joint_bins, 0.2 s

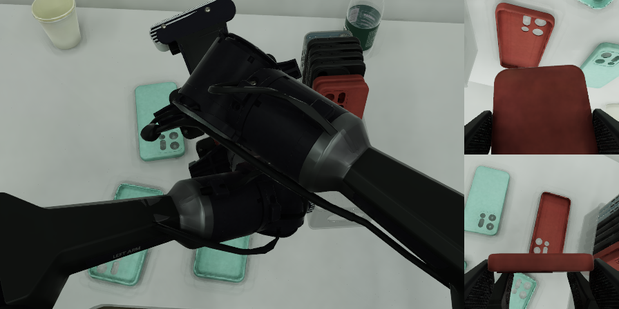R joints 51 109 -99 -27 63 34, 362 5 233, 57 5 -82, 37 -91 20, 72. L joints -60 121 -91 54 63 68, 367 -13 139, 70 19 -69, -38 91 -14, 73. Camera 20 -28 691, 50 4 -86, 8 -100 0

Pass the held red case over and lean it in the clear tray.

128 128 128 128 128 128 161 128 128 128 128 128 128 254
